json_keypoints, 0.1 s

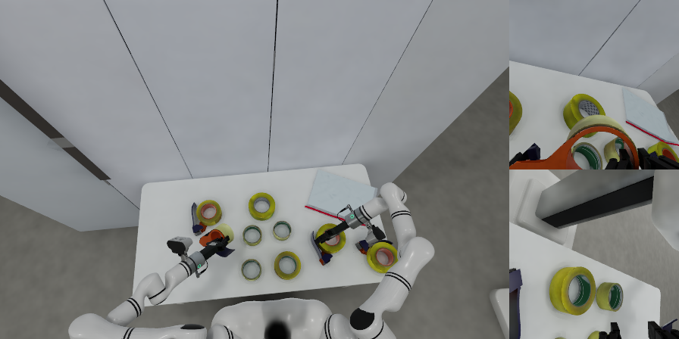R 293 -211 259, -26 70 -66, -19 63 75, 31. L 332 161 256, 57 -62 -55, -26 -76 59, 9. Camera 59 47 1397, 45 -2 -90, -8 -100 -2
{"right": {"points": [324.3, -295.0, 337.9, 297.5, -226.6, 239.6, 287.9, -194.4, 277.9]}, "left": {"points": [264.4, 235.1, 321.6, 328.6, 150.2, 264.4, 335.9, 172.1, 247.3]}}

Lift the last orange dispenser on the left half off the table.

{"right": {"points": [333.9, -255.5, 346.0, 309.4, -167.3, 264.6, 310.2, -141.7, 307.2]}, "left": {"points": [260.2, 232.8, 335.6, 317.0, 134.2, 295.9, 325.4, 146.5, 282.5]}}
